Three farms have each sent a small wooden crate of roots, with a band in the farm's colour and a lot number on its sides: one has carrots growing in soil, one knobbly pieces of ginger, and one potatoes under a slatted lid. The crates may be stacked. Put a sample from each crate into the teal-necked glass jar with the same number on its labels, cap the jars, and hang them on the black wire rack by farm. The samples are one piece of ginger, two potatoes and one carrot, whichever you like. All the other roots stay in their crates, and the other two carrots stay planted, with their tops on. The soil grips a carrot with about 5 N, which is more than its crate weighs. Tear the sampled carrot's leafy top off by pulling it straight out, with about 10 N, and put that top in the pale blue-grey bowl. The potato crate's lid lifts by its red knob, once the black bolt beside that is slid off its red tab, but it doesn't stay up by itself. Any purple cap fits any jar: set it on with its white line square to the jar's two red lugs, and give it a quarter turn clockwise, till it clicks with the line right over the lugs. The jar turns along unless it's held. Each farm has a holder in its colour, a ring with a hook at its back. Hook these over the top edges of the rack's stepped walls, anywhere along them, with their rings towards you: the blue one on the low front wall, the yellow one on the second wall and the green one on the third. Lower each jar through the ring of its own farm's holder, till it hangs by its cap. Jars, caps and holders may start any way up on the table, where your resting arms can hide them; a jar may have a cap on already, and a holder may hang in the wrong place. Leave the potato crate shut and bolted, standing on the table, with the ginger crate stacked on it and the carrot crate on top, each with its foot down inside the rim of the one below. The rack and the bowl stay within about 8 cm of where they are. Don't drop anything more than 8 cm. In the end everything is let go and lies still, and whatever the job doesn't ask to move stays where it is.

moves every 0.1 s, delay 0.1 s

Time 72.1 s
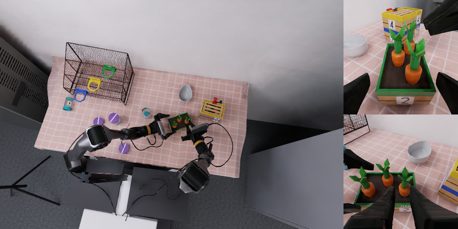C572 R524777324470548582594501534021 L503789325588534535537500407099

R501509513 L515505501
R500508513 L514504502
R502506512 L512504502
R503505509 L509503501
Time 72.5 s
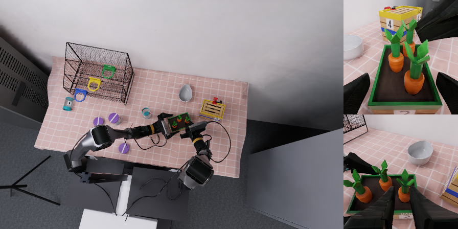C572 R523779327470548583594501533021 L507791326588534535537500407099

R503504508 L508503500
R502504508 L508503500
R502504509 L509503500
R502505509 L509503500
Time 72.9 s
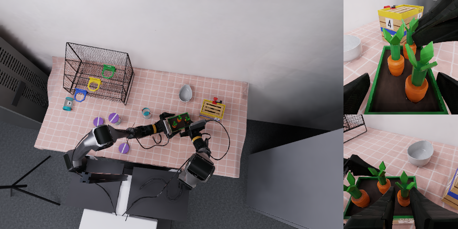C572 R523780330470548583594501533021 L510792327587534535537501407099

R502504506 L506502499
R503502504 L503501498
R503500503 L502500498
R503501502 L502499498
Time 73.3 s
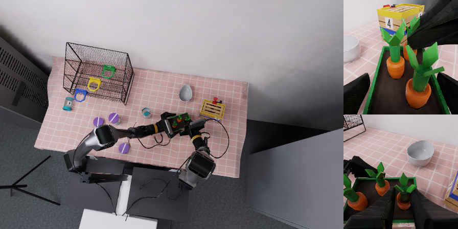C572 R522781330471548583594501533021 L511793327587534535537501407099

R503501502 L501500498
R504501502 L501500497
R503500502 L501500498
R502500501
hold
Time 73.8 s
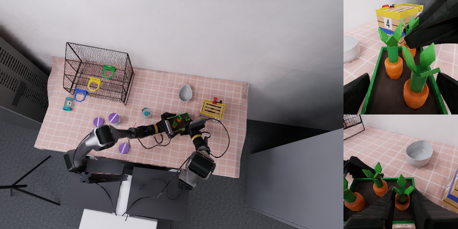C572 R523781331472549583595499533021 L511793327588534534536501407099

hold
hold
hold
R499500500500500500480 L500500500500500500460
R499500500500500500480 L500499500500500500460
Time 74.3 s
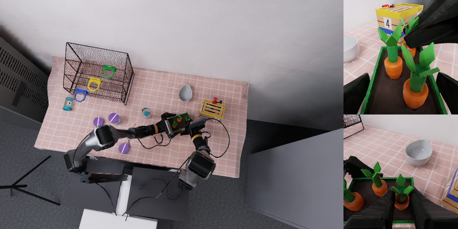C572 R523781331472549583595499533015 L511793327588534535536501407084

R499500500500500500487 L500500500500500500460
R500500500500500500487 L500500500500500500460
R500500499500500500487 L500500500500500500460
L500500500500500500460
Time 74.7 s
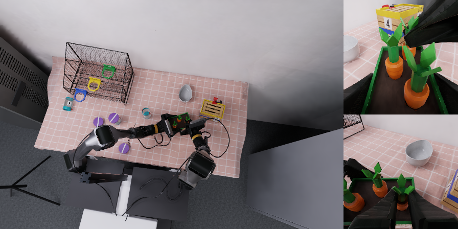C572 R523781331472549583594499533015 L511793327588534535536501407084

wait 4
R499494500 L500501500
R499488500 L500503500
R499483500 L500503500
R499479501 L500503500
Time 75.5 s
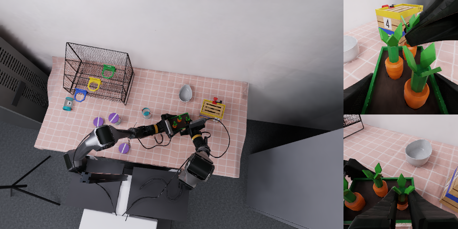C572 R524780330473552581595499532015 L512792326588533534536501407084

R499475504 L499504502
R498472505503499502490 L497506503
R498478505503499502490 L497505504
R499485502 L497502504
